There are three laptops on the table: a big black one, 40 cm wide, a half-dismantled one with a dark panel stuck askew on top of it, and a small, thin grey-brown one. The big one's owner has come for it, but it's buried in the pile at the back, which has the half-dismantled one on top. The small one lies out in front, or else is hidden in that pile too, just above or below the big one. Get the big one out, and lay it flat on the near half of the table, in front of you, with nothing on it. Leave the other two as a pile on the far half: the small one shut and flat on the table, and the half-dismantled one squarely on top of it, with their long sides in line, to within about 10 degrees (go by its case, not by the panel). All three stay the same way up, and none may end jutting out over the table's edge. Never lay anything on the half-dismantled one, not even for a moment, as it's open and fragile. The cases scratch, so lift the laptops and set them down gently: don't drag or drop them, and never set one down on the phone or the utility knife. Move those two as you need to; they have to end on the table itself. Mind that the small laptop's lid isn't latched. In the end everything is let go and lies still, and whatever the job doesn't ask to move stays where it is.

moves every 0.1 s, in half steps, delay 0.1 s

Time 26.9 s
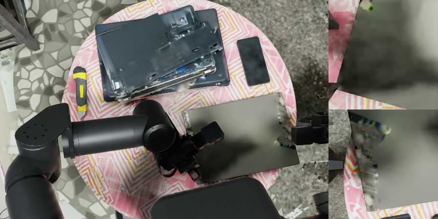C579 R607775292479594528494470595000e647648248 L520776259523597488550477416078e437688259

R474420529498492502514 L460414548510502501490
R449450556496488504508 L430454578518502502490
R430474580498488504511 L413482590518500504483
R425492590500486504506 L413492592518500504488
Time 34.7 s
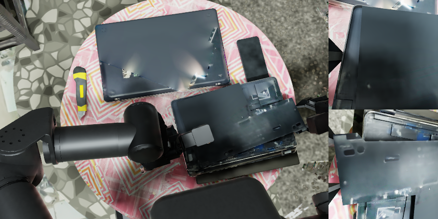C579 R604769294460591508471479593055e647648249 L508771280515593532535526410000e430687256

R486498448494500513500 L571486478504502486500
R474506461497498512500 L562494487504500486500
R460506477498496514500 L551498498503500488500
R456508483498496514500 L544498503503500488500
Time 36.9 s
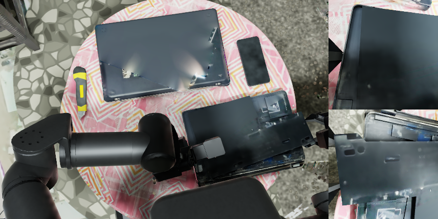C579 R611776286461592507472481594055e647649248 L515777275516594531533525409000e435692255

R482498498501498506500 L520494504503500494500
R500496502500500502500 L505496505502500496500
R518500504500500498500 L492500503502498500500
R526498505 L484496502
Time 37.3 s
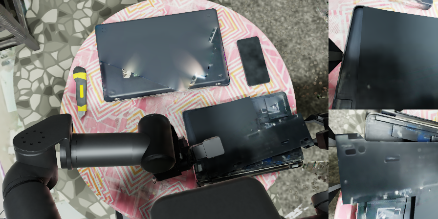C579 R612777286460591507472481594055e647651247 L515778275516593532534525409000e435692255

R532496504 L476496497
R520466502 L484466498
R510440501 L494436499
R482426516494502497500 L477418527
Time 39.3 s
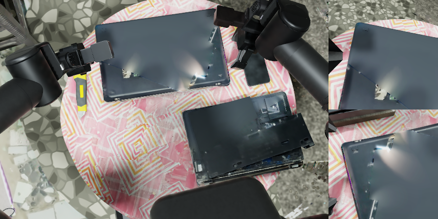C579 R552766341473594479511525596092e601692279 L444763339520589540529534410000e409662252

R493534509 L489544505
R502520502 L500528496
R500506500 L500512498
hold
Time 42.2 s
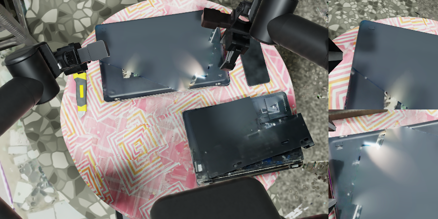C579 R546772341473593475508528596093e594671295 L441769341520590540529534410000e412667254

R523498511502508498500
R516504500500506498500
R511504493
R507502495
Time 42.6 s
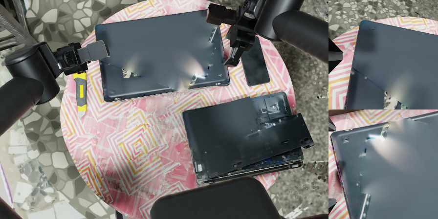C579 R549771344474594478512526596093e595668295 L441769341520590540529534410000e412667254

R502502498
hold
hold
hold
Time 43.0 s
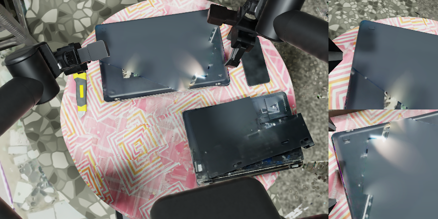C579 R550772343474594478513526596093e595668295 L441769341520590540529534410000e412667254

R500528498500500502500 L503530494
R500554496 L505558491
R505566489496500502500 L506568485
R503544490 L501546488
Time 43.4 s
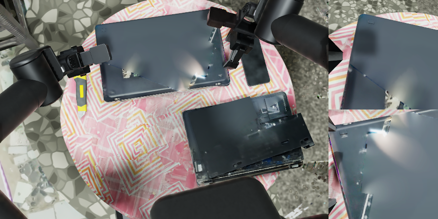C579 R549778344472594478512526596093e592672295 L442776340520589541529534411000e415670254

R503530494 L499530492
R498526498 L500526498
R493522495 L506522499
R489516495 L512516499
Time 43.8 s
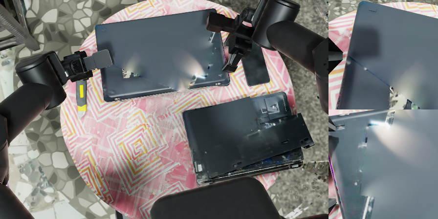C579 R549784343472593477512527596093e587677294 L443782339520589540529534410000e418675255

R481506494 L518504502502502500500
R481500494500498502500 L520498502
R481496494 L520498500500502498500
R477496493499498506500 L524496501
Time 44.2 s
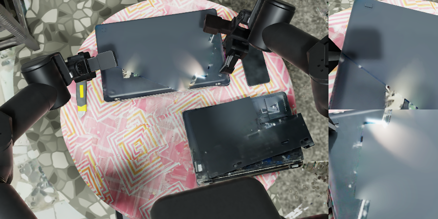C579 R548785343473594478513527596094e586678293 L445784339519589541528535411000e419676256

R473494493497496506500 L528496501501504494500
R469494490497496508500 L534494502501504494500
R463492490497496508500 L540492501501506492500
R461492489497496510500 L542492501501506492500
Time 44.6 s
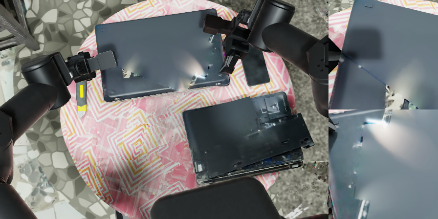C579 R548785342473593477512527596094e585678293 L445784340519589541528535411000e419676256

R461492489499496508500 L542492501501506492500
R463492490499496508500 L542492501501506492500
R463492490497496510500 L542492501501506492500
R463490492497496510500 L542492501501506492500
R463492492497496508500 L542492501501506492500
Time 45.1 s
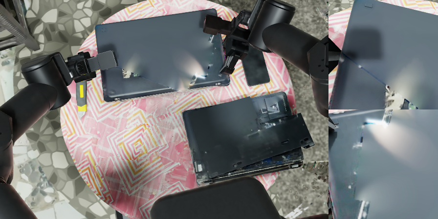C579 R548786342473593477512527596095e586678293 L445784340519589541528535411000e419676256

R463492492497496508500 L542492501501506492500
R463492492499496508500 L542492501501506492500
R463492492499496508500 L542492501501506492500
R463492492499496508500 L542492501501506492500
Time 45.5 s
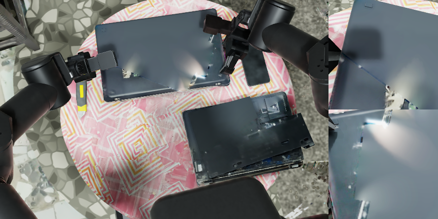C579 R548786342473593477512527595095e586678293 L445784340519589541528535411000e419676256

R463492492499496508500 L542492501501506492500
R447482492503494512500 L557480509503508490500
R428472492506492517500 L575466517504510486500
R430460492504492517500 L575454517504510486500
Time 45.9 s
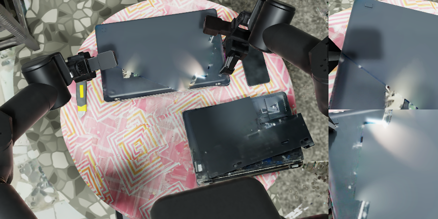C579 R548786342473594479512525596095e587678293 L445784339519589541528535411000e419675256

R430448492500492516500 L573444517506510487500
R428432496500492518500 L573432515506510485500
R428422496500492518500 L571424512506510485500
R427418491500492516500 L570418508506510487500
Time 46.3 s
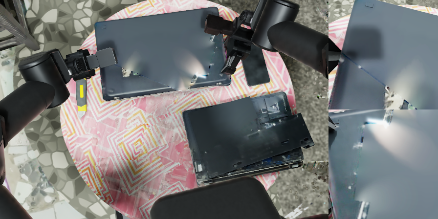C579 R548780341472594480512524596095e593673294 L445777340519589541529535411000e416672255

R425416489500492516500 L568418504506512487500
R418422474500490516500 L560426489506512487500
R414426462502490516500 L553432476504510486500
R404440440500490518500 L542448455503510488500
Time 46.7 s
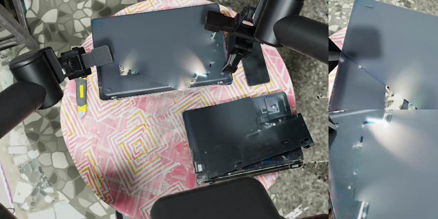C579 R547771339473594480513524596095e599667295 L444768337519589541529535411000e409665251

R400450428500490518500 L535458442506510487500
R397458415500490518500 L530468431506510487500
R398462411500490518500 L527472427503510488500
R398464409498490516500 L527472427503510488500
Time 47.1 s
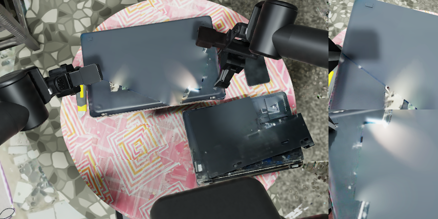C579 R540768325472594481512523597095e604664293 L437765322519589541529535411000e400660240

R402466408498490516500 L527474427506510487500
R402464410498492518500 L525474428506510487500
R406466408498492516500 L527474429506510487500
R408468409498492514500 L527472429506510487500
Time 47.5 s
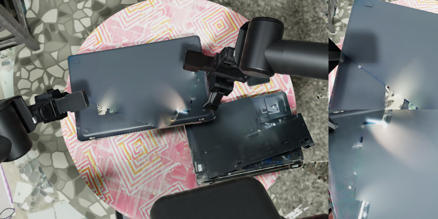C579 R532768309472594480511523597095e606666292 L429766305518589541530535411000e393658224

R408468409498494516500 L525474428506510487500
R408468409498494516500 L522476430506508487500
R412468409498494514500 L522476430504508486500
R412468407498494514500 L522476430504508486500
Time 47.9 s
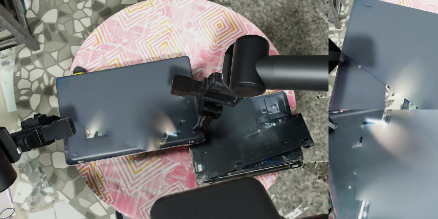C579 R524767293473594480511523597095e604670291 L421766287518589541530535411000e390656207

R412468409498494516500 L520478430506508487500
R416470408498496514500 L520480430506508487500
R418470408496496514500 L523482428504508484500
R420472410496496514500 L520482430506508487500
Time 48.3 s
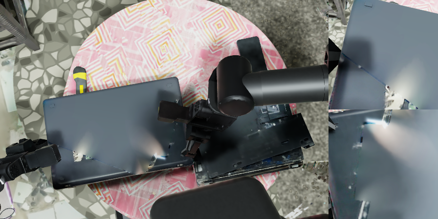C579 R516767276473594480510523597095e600676290 L413765270518589541531535411000e391654190

R418470410498498514500 L518484432506508487500
R421470416496496514500 L519486438504506486500
R426470425496498514500 L522486448504506486500
R434486446498500514500 L532500469506508487500
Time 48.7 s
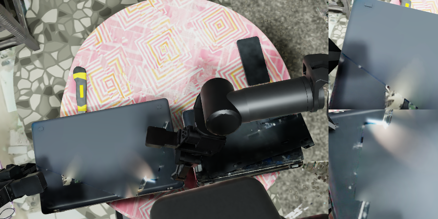C579 R509767261473594480509523597095e594683289 L406766254518589541531534412000e394651177

R441500457496498514500 L538514486505508489500
R451514474497500512500 L552526502506508487500
R456520483497500512500 L559532511506508485500
R457518487497500512500 L561530515504508484500
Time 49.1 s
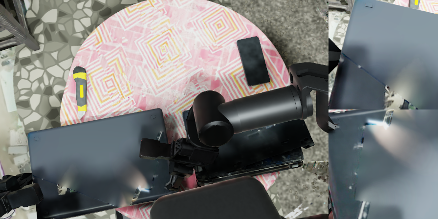C579 R506773256472594480508523597096e590687287 L403772249517589542532536412000e394651179

R453512486496500514500 L561528513502508484500
R453504488496500514500 L561518515504508484500
R453496486496500514500 L561508515504510484500
R451486488496500514500 L561500515504508486500
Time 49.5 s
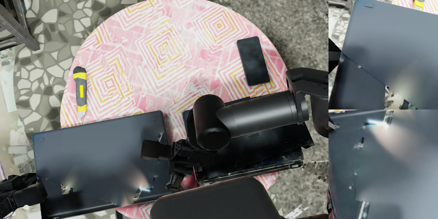C579 R506781255473594479508524597096e589690285 L403780249518589542532535412000e392654187

R451478488498500514500 L559494515506508487500
R449472490498500514500 L558488517506508485500
R449472488498500514500 L558486517504508484500
R451470490498500514500 L558484517504506484500
